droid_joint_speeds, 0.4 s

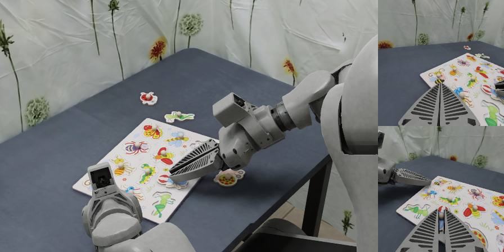R joints -89 -14 -29 -141 -6 -62 15, 423 78 30, 62 55 -56, 67 -75 0, 11. L joints 98 25 -16 -123 -19 36 -35, 494 211 22, 73 -50 -46, -51 -85 12, 0. Camera -161 705 752, 54 -61 -57, -75 -66 0

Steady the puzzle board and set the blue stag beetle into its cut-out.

[0.00, 0.00, 0.00, 0.01, 0.00, 0.01, 0.00, 0.96, 0.00, 0.00, 0.00, 0.00, 0.00, 0.01, 0.00, 1.00]
